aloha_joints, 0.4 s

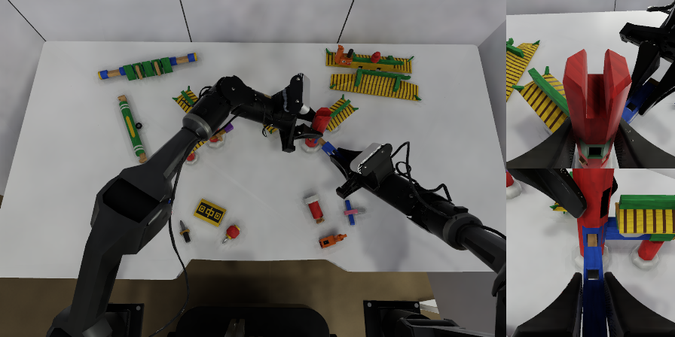R joints -2 96 -31 -61 -41 28, 356 -190 71, 65 57 -50, 66 -75 1, 16. L joints -31 141 -124 -61 59 89, 412 -137 105, -6 -86 -50, -100 7 1, 30. Camera 121 4 750, 29 0 -96, 0 -100 0
[-0.544, 2.460, -2.157, -1.066, 1.032, 1.545, 0.30, -0.032, 1.676, -0.539, -1.065, -0.710, 0.486, 0.16]

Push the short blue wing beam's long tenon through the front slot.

[-0.544, 2.460, -2.157, -1.066, 1.032, 1.545, 0.00, 0.006, 1.702, -0.577, -1.033, -0.688, 0.492, 0.00]
